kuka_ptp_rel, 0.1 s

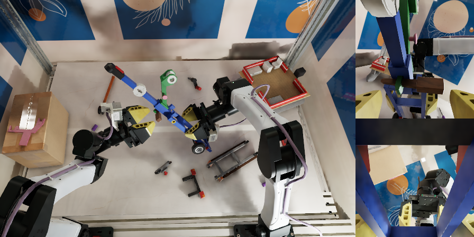R joints 16 121 98 -76 -73 103, 324 -45 182, -31 91 -29, -91 -20 36, 64. L joints -19 87 31 75 46 -37, 311 67 273, 38 -90 22, -88 -28 39, 64. Camera -37 -10 905, 48 -1 -88, -2 -100 0

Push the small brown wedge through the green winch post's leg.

R: GRIP(22.8)
L: PTP_REL {A1 -0.12, A2 -0.06, A3 0.02, A4 -0.16, A5 -0.13, A6 -0.02}
L: GRIP(64.7)
